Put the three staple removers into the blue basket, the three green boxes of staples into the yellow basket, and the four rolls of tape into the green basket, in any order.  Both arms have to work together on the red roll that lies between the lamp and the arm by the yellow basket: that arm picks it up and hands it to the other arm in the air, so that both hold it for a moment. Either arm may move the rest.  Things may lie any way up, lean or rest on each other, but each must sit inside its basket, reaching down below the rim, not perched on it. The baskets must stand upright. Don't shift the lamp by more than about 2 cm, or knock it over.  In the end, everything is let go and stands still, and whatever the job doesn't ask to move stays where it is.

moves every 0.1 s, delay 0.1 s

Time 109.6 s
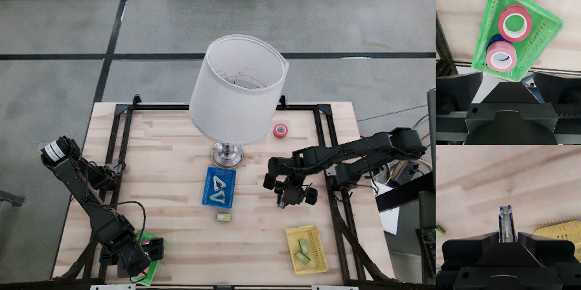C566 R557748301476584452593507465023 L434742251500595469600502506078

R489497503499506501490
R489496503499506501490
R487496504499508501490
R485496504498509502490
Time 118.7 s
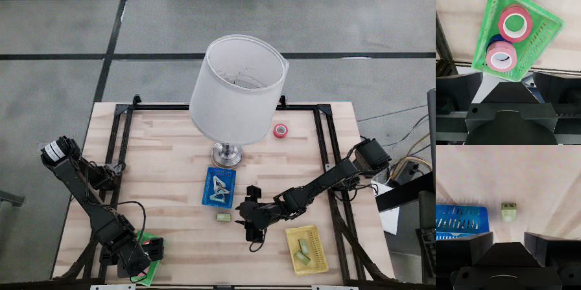C566 R517751291427568505494501400040 L434742251500595469600502506078

R492513500
R492513500
R493514500
R494511500
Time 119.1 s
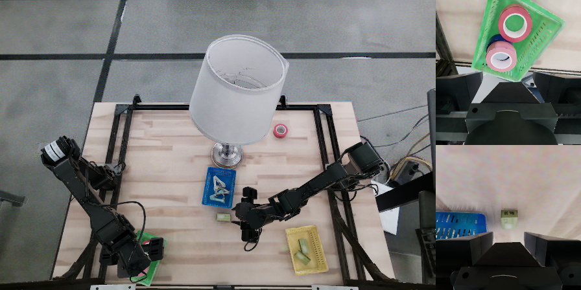C566 R514756292427568505494501400040 L434742251500595469600502506078

R494511500
R493512501
R493513501
R495509500
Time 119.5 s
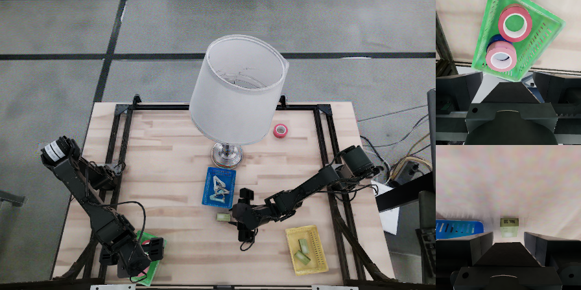C566 R511761292427568505494501400040 L434742251500595469600502506078

R495508500500499500461
R495509500501499500461
R497506499500500500475
R499504500500500500476
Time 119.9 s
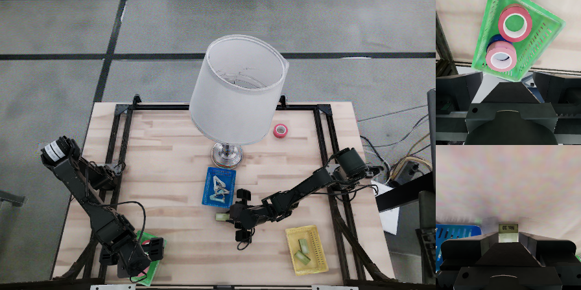C566 R509763292426567505494501400025 L434742251500595469600502506078

R501504500500500499476
R501504500500500499476
R501503500
R504501500
